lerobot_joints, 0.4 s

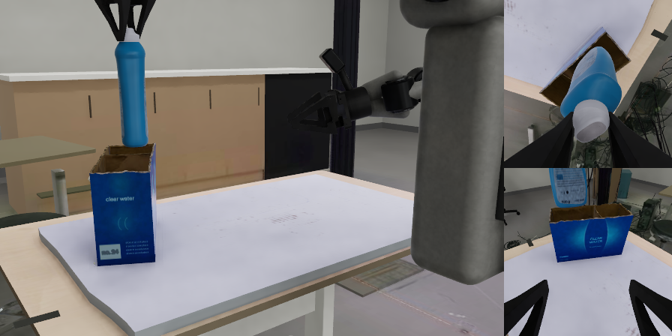R joints -23 79 -58 -138 41 -8 0, 372 -37 231, 55 79 -26, 82 -57 0, 77. L joints -80 43 -53 -63 2 -59 -98, 497 228 383, 2 -2 -100, -37 93 -3, 32. Camera -319 560 345, 79 -57 -22, -58 -81 0
{"right_j1.pos": -22.6, "right_j2.pos": 78.5, "right_j3.pos": -58.1, "right_j4.pos": -138.3, "right_j5.pos": 40.9, "right_j6.pos": -7.8, "right_j7.pos": 0.0, "right_grip.pos": 85, "left_j1.pos": -80.4, "left_j2.pos": 43.1, "left_j3.pos": -53.2, "left_j4.pos": -62.7, "left_j5.pos": 1.5, "left_j6.pos": -59.5, "left_j7.pos": -97.9, "left_grip.pos": 36}

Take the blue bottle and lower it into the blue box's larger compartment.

{"right_j1.pos": -27.0, "right_j2.pos": 77.7, "right_j3.pos": -62.5, "right_j4.pos": -136.2, "right_j5.pos": 41.7, "right_j6.pos": -9.0, "right_j7.pos": 0.4, "right_grip.pos": 86, "left_j1.pos": -86.9, "left_j2.pos": 25.8, "left_j3.pos": -60.0, "left_j4.pos": -24.7, "left_j5.pos": 6.5, "left_j6.pos": -88.8, "left_j7.pos": -99.4, "left_grip.pos": 0}
